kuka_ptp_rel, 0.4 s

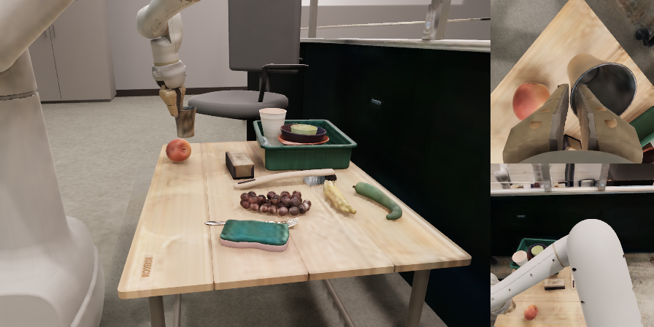R joints 17 49 77 101 -58 70 -18, 384 285 133, 14 11 -98, 76 62 18, 6. Camera 350 -874 361, 20 92 -33, 98 -22 0

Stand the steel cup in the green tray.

PTP_REL {A1 -3.41, A2 -2.47, A3 -0.57, A4 -3.93, A5 4.12, A6 1.65, A7 -5.72}
GRIP(0.0)
